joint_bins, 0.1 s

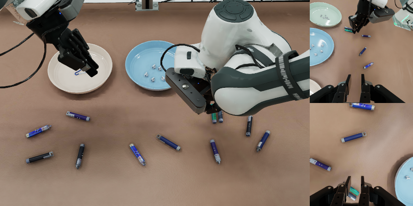R joints 12 29 26 -114 -20 145 -77, 492 -131 84, 5 8 -100, 79 61 9, 25. L joints 20 33 -50 -105 -18 126 68, 520 137 213, -27 -58 -77, -94 0 34, 25. Camera -8 -2 854, 55 -1 -83, -1 -100 1

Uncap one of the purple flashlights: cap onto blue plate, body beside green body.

125 126 131 124 127 129 115 73 128 128 128 128 128 128 128 73
